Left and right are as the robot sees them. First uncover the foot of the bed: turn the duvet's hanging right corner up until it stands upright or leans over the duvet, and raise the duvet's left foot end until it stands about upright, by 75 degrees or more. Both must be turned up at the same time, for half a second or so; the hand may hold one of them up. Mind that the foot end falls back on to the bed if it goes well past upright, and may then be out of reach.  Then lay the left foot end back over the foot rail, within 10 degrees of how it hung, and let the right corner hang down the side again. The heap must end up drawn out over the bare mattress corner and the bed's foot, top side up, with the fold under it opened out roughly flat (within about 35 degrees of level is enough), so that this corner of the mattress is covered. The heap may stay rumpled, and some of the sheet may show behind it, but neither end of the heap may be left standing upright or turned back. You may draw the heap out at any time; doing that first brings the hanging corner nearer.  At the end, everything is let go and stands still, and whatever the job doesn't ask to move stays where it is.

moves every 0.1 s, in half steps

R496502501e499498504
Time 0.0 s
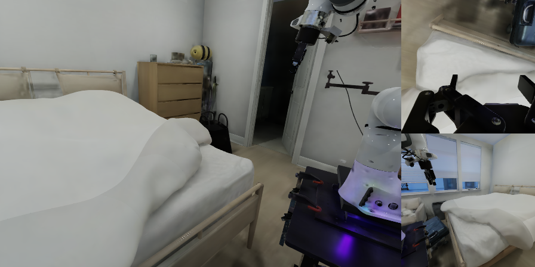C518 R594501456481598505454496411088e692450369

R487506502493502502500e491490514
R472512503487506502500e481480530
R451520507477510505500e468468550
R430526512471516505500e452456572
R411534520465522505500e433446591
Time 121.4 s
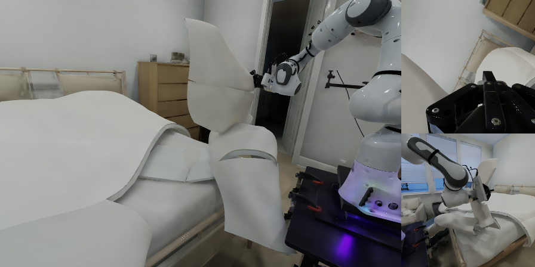C518 R566509568429491570524590536000e647447434

R500506494
R500506494
R500506494
R500506494
R500506494
R500506494
R500506494
R500506494
R516500491
R530492485
R546486482
R558478479
R566472480
R572464482497502508500
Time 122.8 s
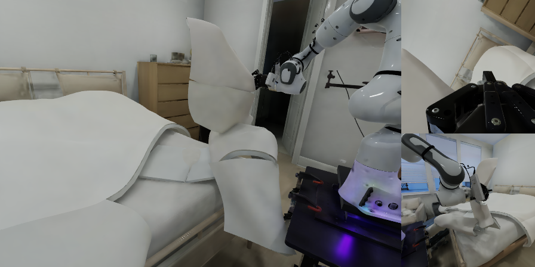C518 R571508565428494569527589536000e648445429

R579464480496504505500
R584466478492504504500
R587466473491504501500
R591468470489506501500
R592468466490508499500
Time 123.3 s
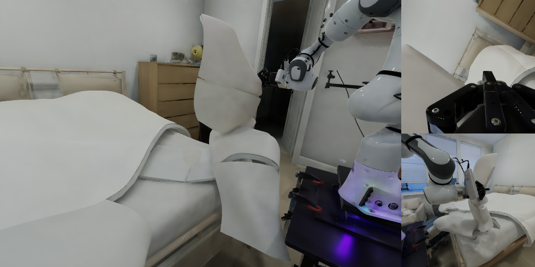C518 R583505560429498570530590533000e648441420

R592470466488508498500
R590472465487508495500
R590472465487508495500
R590470465486510497500
R591470468486510497500
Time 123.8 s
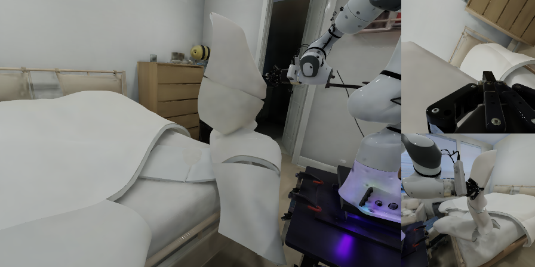C518 R595504552431508572537589526000e646437407

R586470470488510498500
R579470474489510501500
R568472479491508501500
R553476488492506504500e507496467
R546478495494506504500e508498475
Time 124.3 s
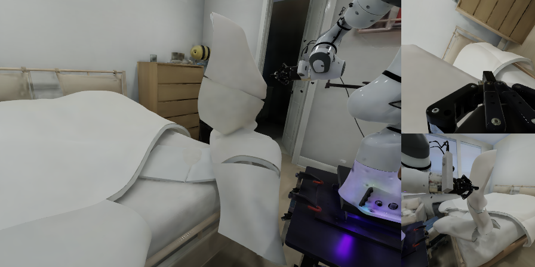C518 R605502547433514573542588521000e644436397

R540478499494506504500
R536480500494506504500
R534480499494506504500
R532478498494506504500
R532478498494506504500
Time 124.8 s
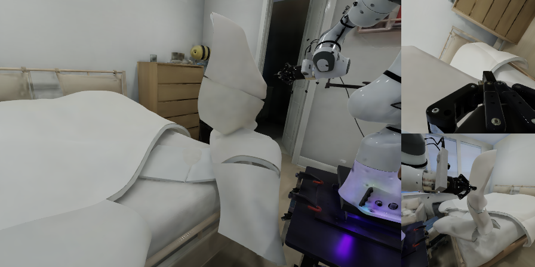C518 R609502545435517574544588518000e645436394

R532478500494506504500
R528478503496506507500
R523478506497504508500
R520480509497504508500
R518480510497504508500
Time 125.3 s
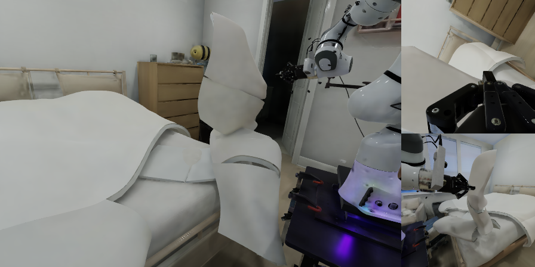C518 R611502544435519574545588517000e644436392

R518480510497504508500
R517480512497504508500
R513482511498504506500
R508486509
R501490509
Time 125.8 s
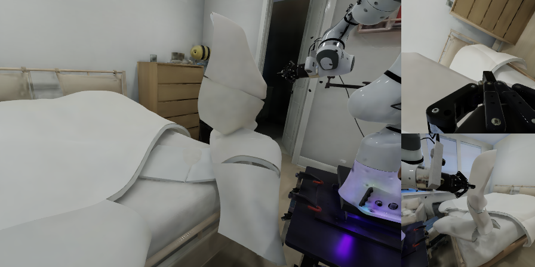C518 R613499544436518575543589515000e645436392

R498496506
R498500506
R499504504
R501504504
R501504503
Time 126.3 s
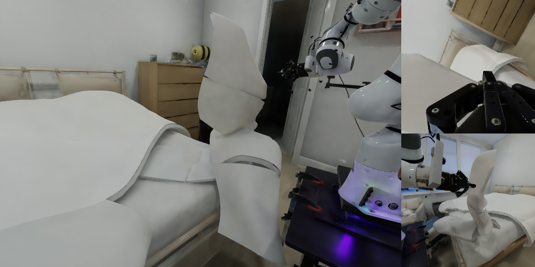C518 R613499544436518575542589515000e645436392

R501504503
R501504503
R499504502
hold
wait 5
R508502471500494494500
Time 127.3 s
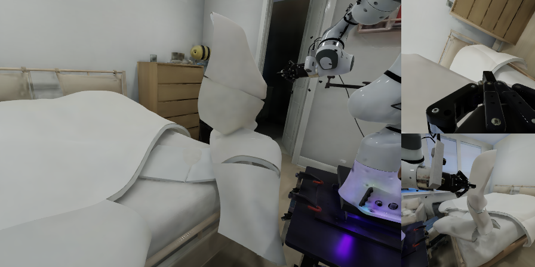C518 R613499545436518575543589515000e645436392

R516504442500490487500
R525504415499488483500
R519496418499490489500
R513494401499488489500
R504496389498486487500
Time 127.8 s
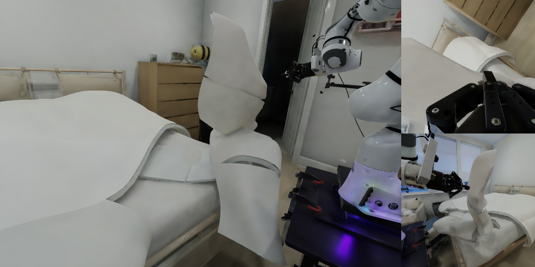C518 R617501536435527571552583517000e644436384

R503502380497484484500
R485504377503478484500e490524387
R470508378507474485500e494526392
R455512377510470489500
R464510406509478492500
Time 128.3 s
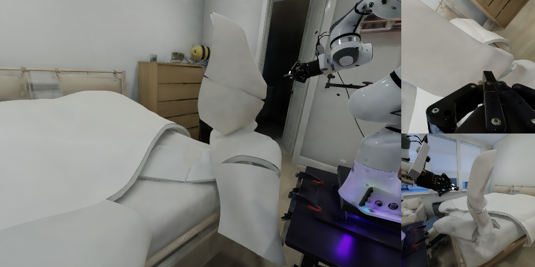C518 R613503519430534563559576525000e642439370

R461514411509478492500
R452516410512476489500
R442518404513472487500
R451514416512476489500e507526437
R449516413512474489500e510528434
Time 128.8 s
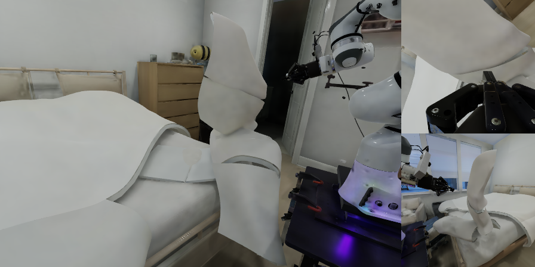C518 R605505507425537555561570537000e643442361

R448516411513474487500
R444520403513472487500
R454516417511476491500
R453516414512476489500
R450518411513474487500
